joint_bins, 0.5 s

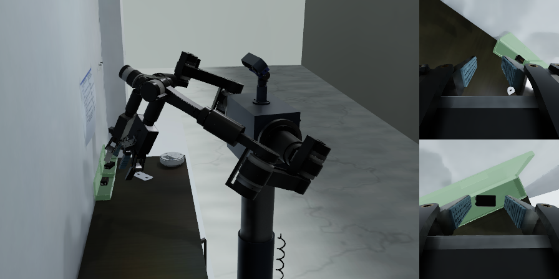R joints 21 86 -51 80 99 77, 616 -190 48, 37 -23 -90, -55 -84 -1, 61. L joints -30 62 -66 72 -87 120, 596 154 127, 35 -28 -89, 24 -89 38, 47. Torso joints 324. Base. Head 0 40. Camera 750 1684 793, -26 -90 -34, -96 28 0

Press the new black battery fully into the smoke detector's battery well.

127 129 133 128 129 127 164 128 128 128 128 128 128 149 128 128 128 128 128 128
